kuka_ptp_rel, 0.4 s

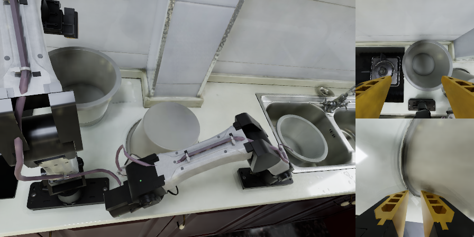R joints 99 138 113 -89 27 49, 16 69 52, 49 -30 -82, 67 -47 58, 21. L joints 13 76 99 -83 6 11, 272 354 329, 51 1 -86, 1 -100 0, 94. Camera -240 217 703, 56 -29 -78, -17 -96 23

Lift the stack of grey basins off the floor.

R: PTP_REL {A1 0.40, A2 -1.26, A3 -3.74, A4 6.82, A5 3.37, A6 -8.00}
R: GRIP(20.5)
